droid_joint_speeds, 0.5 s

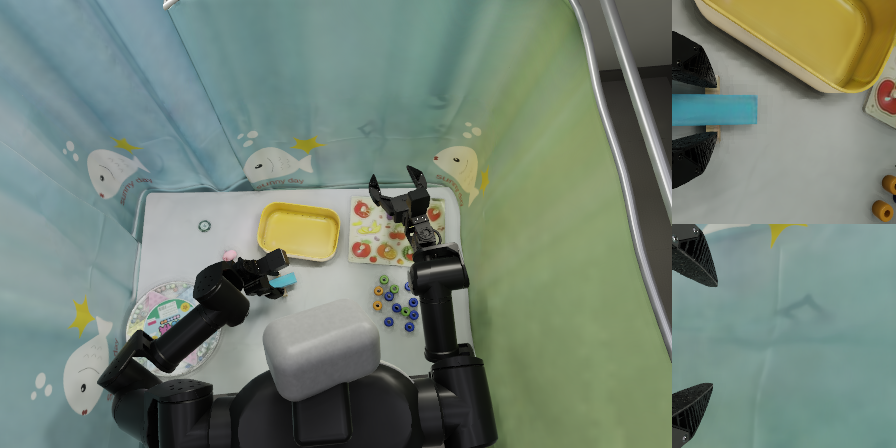R joints -2 -8 0 -120 -8 40 8, 597 -210 248, 95 18 -24, 18 -98 -1, 92. L joints -19 44 -45 -124 -10 68 -56, 355 132 46, 10 -37 -93, -97 -26 0, 44. Camera 55 -34 1325, 34 -1 -94, -9 -100 -2

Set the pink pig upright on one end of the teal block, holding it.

[0.00, 0.00, 0.00, 0.00, 0.00, 0.00, 0.00, 0.00, 0.02, 0.17, 0.21, -0.08, 0.12, -0.07, -0.12, 0.51]
